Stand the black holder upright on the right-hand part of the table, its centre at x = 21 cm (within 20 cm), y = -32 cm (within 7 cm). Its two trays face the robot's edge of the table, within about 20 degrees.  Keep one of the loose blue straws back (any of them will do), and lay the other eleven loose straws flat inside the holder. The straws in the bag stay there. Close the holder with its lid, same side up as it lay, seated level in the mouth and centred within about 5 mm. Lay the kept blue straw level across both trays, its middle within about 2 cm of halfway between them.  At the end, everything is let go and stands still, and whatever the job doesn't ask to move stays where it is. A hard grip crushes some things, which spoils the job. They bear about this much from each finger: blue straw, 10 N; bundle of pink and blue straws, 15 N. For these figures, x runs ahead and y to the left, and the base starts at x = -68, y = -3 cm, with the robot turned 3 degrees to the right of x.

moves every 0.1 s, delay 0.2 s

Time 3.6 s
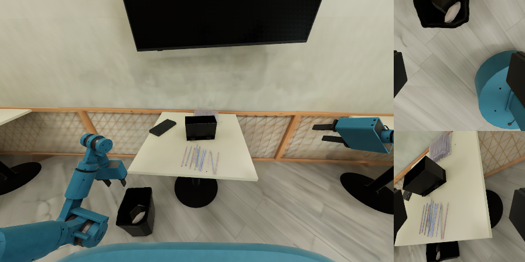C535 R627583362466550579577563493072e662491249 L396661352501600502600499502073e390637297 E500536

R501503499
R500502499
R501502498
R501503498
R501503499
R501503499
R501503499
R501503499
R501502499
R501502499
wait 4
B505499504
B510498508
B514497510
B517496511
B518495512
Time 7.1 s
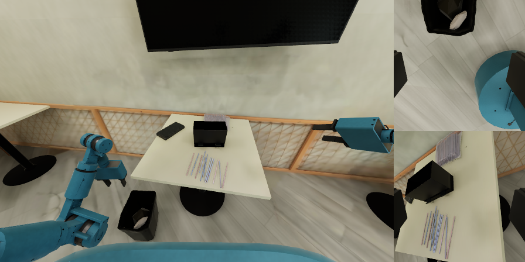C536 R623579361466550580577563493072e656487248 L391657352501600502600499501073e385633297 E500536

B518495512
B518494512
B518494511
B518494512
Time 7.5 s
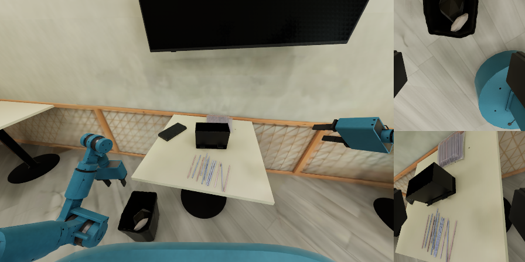C536 R627580365467550580577563492072e660488252 L396658357501600502600499501073e389634302 E500536

B518494512
B519494512
B519494512
B519494512
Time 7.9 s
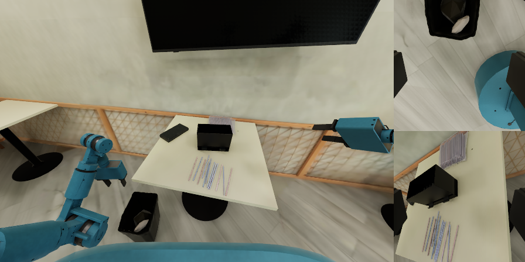C535 R628582362466550579577563493072e662489250 L397660351501600502600499502073e391635296 E500536

B518494512
B518495512
B518495512
B518495512
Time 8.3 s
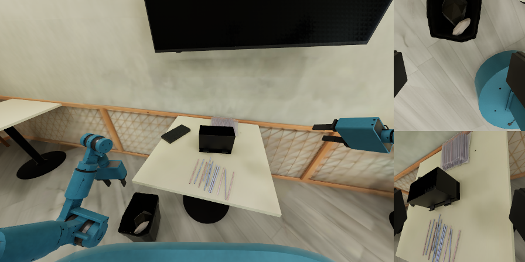C536 R625583363466550579577563493072e658491251 L393661353501600502600499502073e387637298 E500536

B518494512
B518494512
B518494512
B518494512
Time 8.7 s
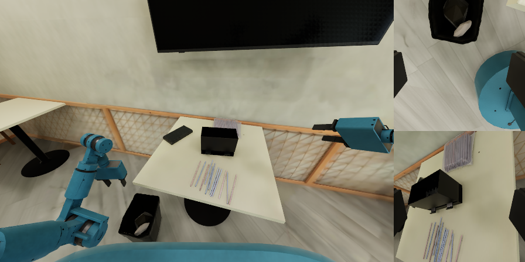C536 R624583363466550579577563493072e658491251 L393661353501600502600499502073e387637297 E500536

B518494512
B518494512
B518494512
B518494512
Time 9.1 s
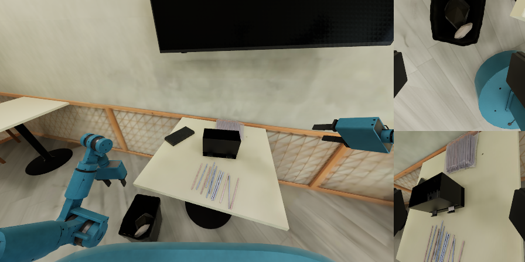C536 R626582361466550580577563492072e659490249 L394660353501600502600499501073e388636297 E500536

B518495511
B518495512
B518495512
B518494512
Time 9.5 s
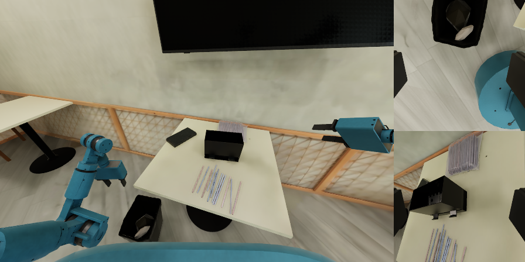C535 R627582362466550580577563492072e660490250 L396660353501600502600499501073e389636298 E500536

B518494512
B519494512
B519494512
B518495512
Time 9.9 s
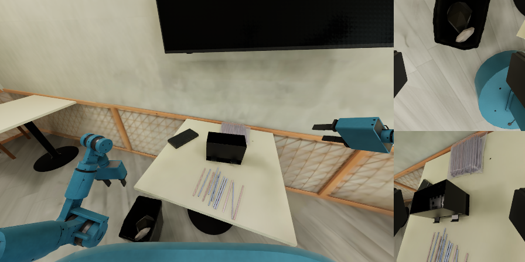C534 R626581362467550580577563492072e659488249 L395659353501600502600499501073e388634298 E500536

B518495512
B518495512
B518495512
B514496508
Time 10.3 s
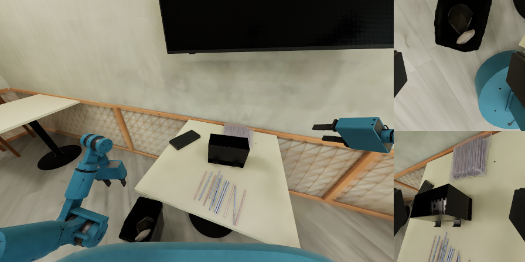C536 R628587361466550579577563493072e662495248 L396665349501600502600499503073e390641294 E500536

B509497505
hold
hold
hold
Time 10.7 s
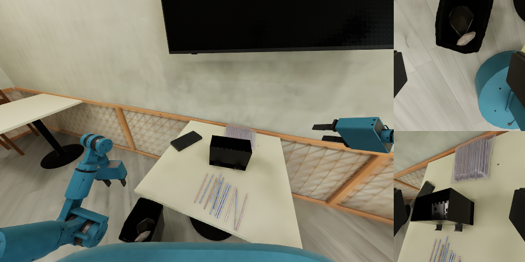C535 R627583368466550579577563493072e660490255 L395661357501600502600499502073e389636301 E500536

hold
R501500502499501500500e496497503
R503502507497503499500e492495508
R505504514495504498500e489494515
R506505521492505497500e484492521
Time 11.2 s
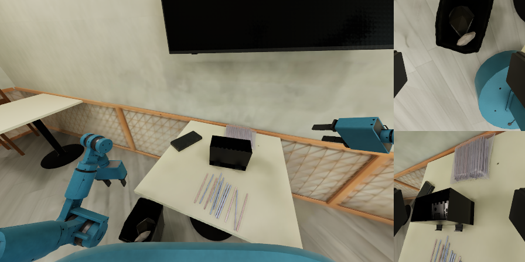C535 R627583368467552579577563491072e659490257 L395661357501600502600499502073e389636301 E500536

R506506527490507496500e479492528
R503505533490509497500e475492534
R498505537489511497500e471495540
R492506541489513497500e467498544
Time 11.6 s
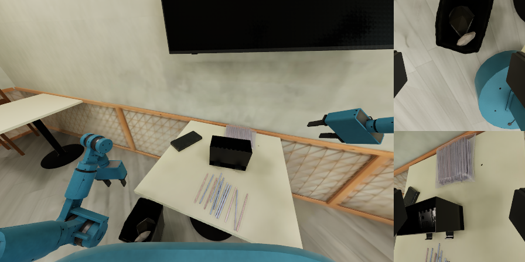C535 R630586378477563574577558474072e652487267 L395661357501600502600499502073e389636301 E500536

R482507543490514499500e464502548
R471510542490515501500e463508550
R459514540490517503500e460513551
R449519535489518505500e458519551
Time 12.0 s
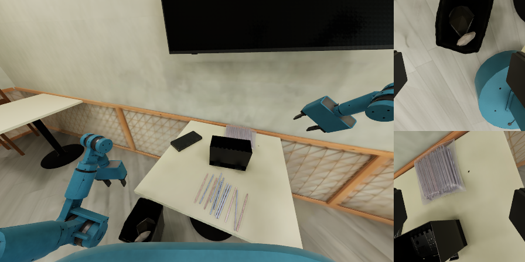C535 R628588394492574567572551452072e639486283 L395661357501600502600499502073e389636301 E500536

R441525528489519507500e457524549
R434530519489520508500e457529546
R431533509488519509500e458532541
R428537499487520510500e460535537
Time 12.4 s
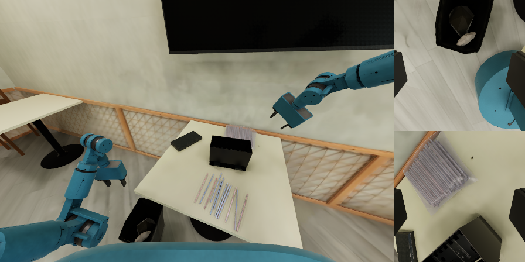C535 R604597409506585552545544422072e619495307 L395661356501600502600499502073e389636301 E500536

R430538489486520509500e462537532
R434538481486519508500e464536527
R439535476486518508500e468534522
R447531472486516507500e472532517
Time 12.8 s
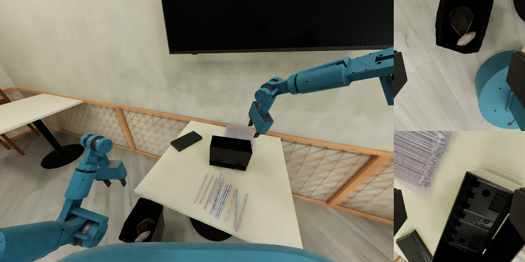C535 R579610409507594534515533407072e604508321 L395661356501600502600499502073e389636301 E500536

R455525473487513505500e476528513
R464520476489510504500e480523510
R473515481492508503500e486517506
R486508489495505501500e492510503
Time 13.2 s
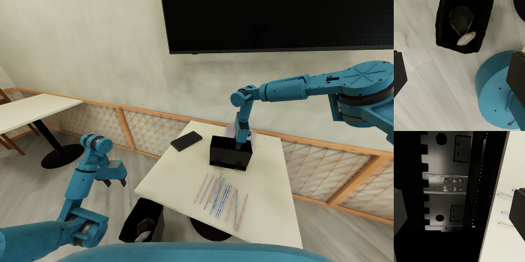C535 R556623397503599512487513402072e592522329 L395661356501600502600499502073e389636301 E500536

R495503496e497503501
R498500499
hold
hold
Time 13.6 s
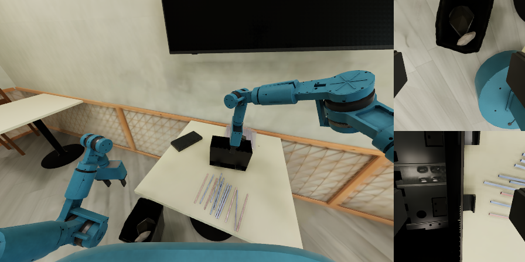C535 R549627392501600504479504402072e588527331 L395661356501600502600499502073e389636301 E500536

hold
R500506500500501500494
R500512500500502500494
R500514499500502500489
R499513499500502500489
R499509499500501500489
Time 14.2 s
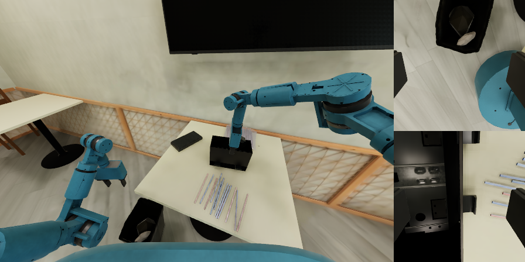C535 R549629392501600504477504403068e588528331 L395661356501600502600499502073e389636301 E500536

R500509500500500500489
R500512500500500500489
R500514500500500500489
R500514499500500500489
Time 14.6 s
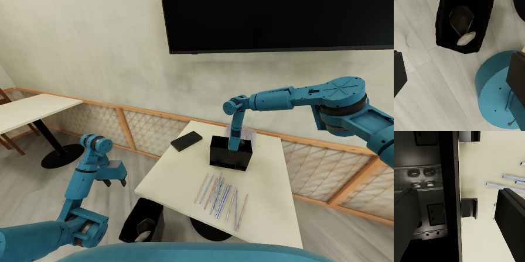C535 R548634392501600504476504403052e587531332 L395661356501600502600499502073e389636301 E500536

R500509499500500500489
R500503500500500500489
R500500500500500500489
R501500500500500500489
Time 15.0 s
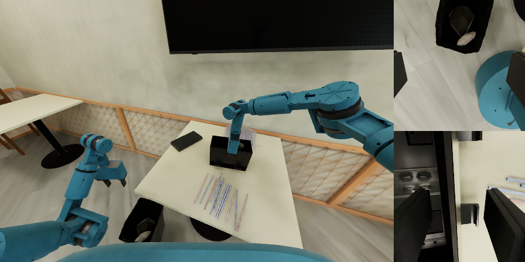C535 R548640392501600504476505403034e587533333 L395661356501600502600499502073e389636301 E500536

R500500500500500500489
R500499500500500500489
R500500500500500500489
R500500500500500500491
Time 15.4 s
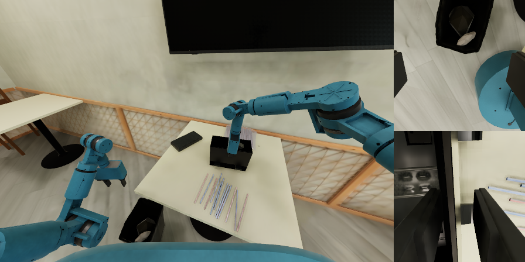C535 R548640392501600504476505403019e587533333 L395661356501600502600499502073e389636301 E500536

R500499500500500500493
R500500500500500500495
hold
hold
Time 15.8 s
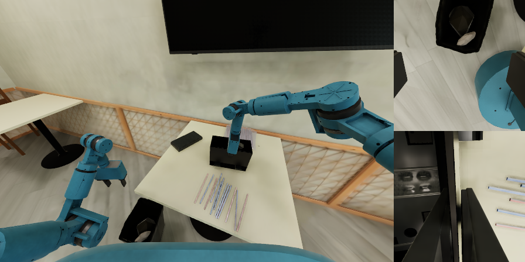C535 R548640392501600504476505403003e587533333 L395661356501600502600499502073e389636301 E500536

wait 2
R500497500
R500493500
R500482500
R500471501
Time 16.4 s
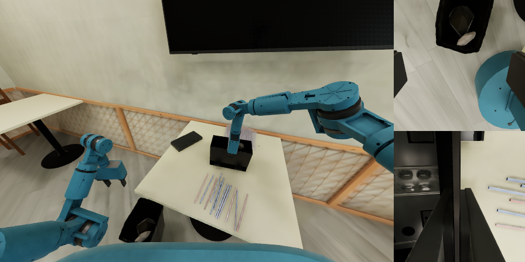C535 R548640392501600504476504403002e587533333 L395661356501600502600499502073e389636301 E500536

R500468502
R499468501
R499482501
R500495501
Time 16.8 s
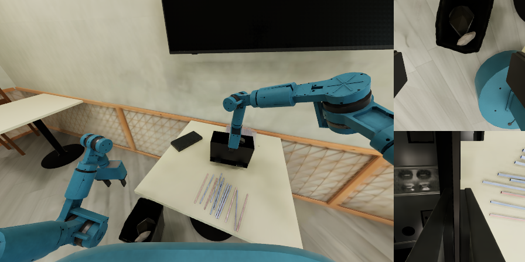C535 R548629391501600504476504403002e587528331 L395661356501600502600499502073e389636301 E500536

hold
hold
hold
R507501501500501500500e505500501
